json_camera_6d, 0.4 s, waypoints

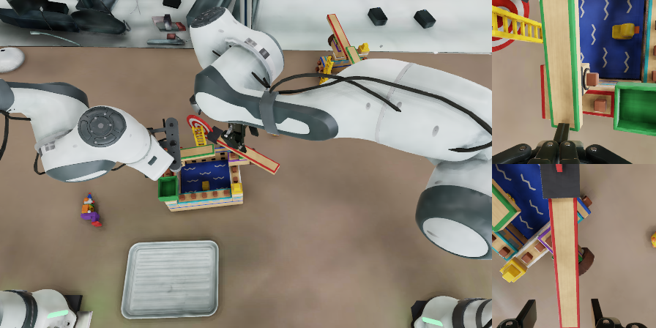R 7 -62 815, 22 56 80, 53 -76 39, 57. L -247 -20 834, -4 12 99, 11 99 -12, 0. Camera 904, 1 -45 -89
{"right": {"position": [0.007, -0.062, 0.815], "rotation": [-0.821, -0.337, 0.461, 0.528, -0.756, 0.387], "gripper": 0.057}, "left": {"position": [-0.247, -0.020, 0.834], "rotation": [0.993, -0.104, 0.058, 0.110, 0.987, -0.119], "gripper": 0.000}}

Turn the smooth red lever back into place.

{"right": {"position": [0.012, -0.047, 0.840], "rotation": [-0.820, -0.339, 0.461, 0.530, -0.755, 0.387], "gripper": 0.058}, "left": {"position": [-0.247, -0.021, 0.833], "rotation": [0.993, -0.105, 0.056, 0.111, 0.987, -0.117], "gripper": 0.000}}
